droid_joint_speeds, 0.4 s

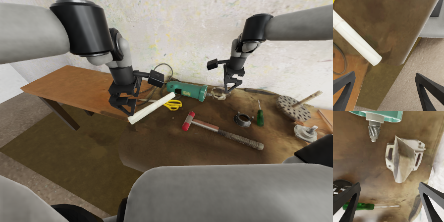R joints 34 147 72 -111 61 53 -65, 527 -218 99, 6 -3 -100, 95 -30 7, 88. L joints -87 80 -69 -142 11 52 -78, 356 179 153, 3 0 -100, -100 1 -3, 89. Torso joints 200. Base. Camera 62 61 411, 70 2 -72, -1 -100 -3

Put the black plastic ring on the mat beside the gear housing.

[-0.23, -0.51, -0.08, -0.59, -0.06, 0.19, -0.05, 0.02, 0.00, 0.00, 0.00, 0.00, 0.00, 0.00, 0.00, 0.01, 0.000, 0.000, 0.000, 0.000]
